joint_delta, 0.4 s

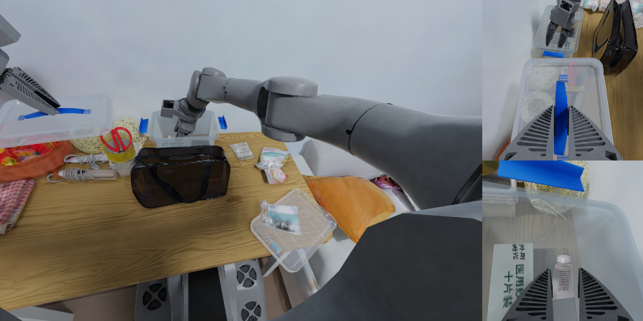R joints 0 2 -89 -29 18 -21 41, 568 67 48, 35 33 -88, 94 -9 34, 49. L joints -49 56 138 -61 -49 0 -74, 448 372 271, 12 -38 -92, -98 -19 -5, 24. Base. Head -15 49. Camera -115 9 633, 64 -24 -73, -21 -97 14

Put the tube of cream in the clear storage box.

R502487499469501486499501 L496498512500494499502496 B500500500 E500499
